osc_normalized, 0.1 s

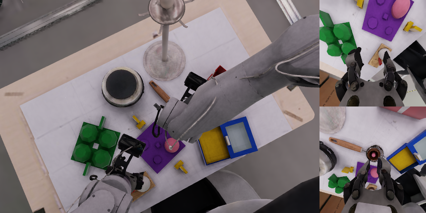R 320 -118 78, 13 -20 -97, -84 -55 0, 20. L 249 107 92, 18 -23 -95, -78 -63 0, 59. Camera 230 20 1024, 16 -8 -98, -46 -89 0

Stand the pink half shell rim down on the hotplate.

[0.004, -0.069, 0.012, -0.006, 0.003, 0.101, 0.67, 0.000, 0.000, 0.000, 0.000, 0.000, 0.000, 0.01]
